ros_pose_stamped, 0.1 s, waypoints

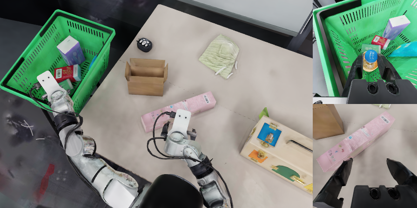R 314 110 88, 66 14 -74, 21 -98 1, 79. L 208 585 117, 31 71 -63, 92 -39 0, 27. Camera -68 -10 1060, 39 22 -89, 50 -87 0
right_pose: {position: {x: 0.3137, y: 0.1102, z: 0.0877}, orientation: {x: -0.928, y: -0.102, z: -0.358, w: 0.035}}
right_gripper: {position: 0.0790}
left_pose: {position: {x: 0.2078, y: 0.5855, z: 0.1166}, orientation: {x: -0.753, y: -0.499, z: -0.358, w: 0.234}}
left_gripper: {position: 0.0273}

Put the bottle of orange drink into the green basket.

right_pose: {position: {x: 0.3136, y: 0.1104, z: 0.0878}, orientation: {x: -0.927, y: -0.104, z: -0.357, w: 0.038}}
left_pose: {position: {x: 0.2192, y: 0.5879, z: 0.1226}, orientation: {x: -0.745, y: -0.496, z: -0.370, w: 0.249}}
left_gripper: {position: 0.0000}
